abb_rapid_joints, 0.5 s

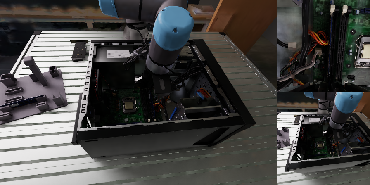R joints 74 -81 123 -119 -93 -197, 410 3 46, -26 0 -97, 0 -100 0, 5. Camera 755 -111 474, -60 13 -79, 12 99 7
MoveAbsJ [73.9,-80.8,123.1,-118.7,-93.1,-196.9], vmax, fine, tool0;
g_MoveTo 5.0;

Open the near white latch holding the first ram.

MoveAbsJ [73.5,-81.4,123.8,-118.7,-93.1,-197.1], vmax, fine, tool0;
g_MoveTo 20.0;
